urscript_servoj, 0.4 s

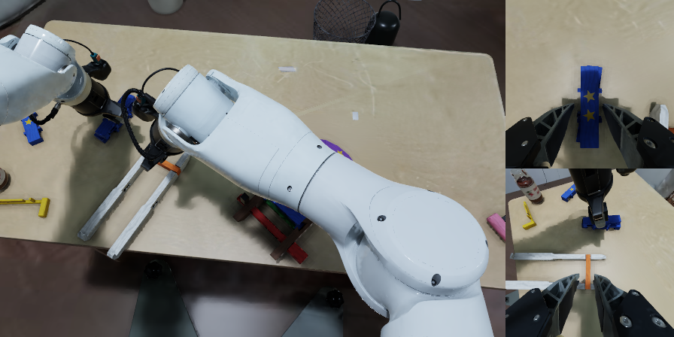R joints -15 -84 0 -66 65 52 13, 479 168 110, 16 47 -87, 93 -36 -2, 21. L joints -3 -61 58 -45 -117 37 -18, 579 330 30, 25 -7 -97, -28 -96 0, 44. Camera 181 -62 745, 41 7 -91, 17 -99 0
servoj([-0.2620, -1.4723, 0.0018, -1.1501, 1.1395, 0.9000, 0.2287]) # right
rq_move(186) # right
servoj([-0.0449, -1.0660, 1.0097, -0.7908, -2.0417, 0.6485, -0.3116]) # left
rq_move(113) # left

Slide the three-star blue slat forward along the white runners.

rq_move(184) # right
servoj([-0.0421, -1.0688, 1.0071, -0.7908, -2.0434, 0.6495, -0.2974]) # left
rq_move(255) # left
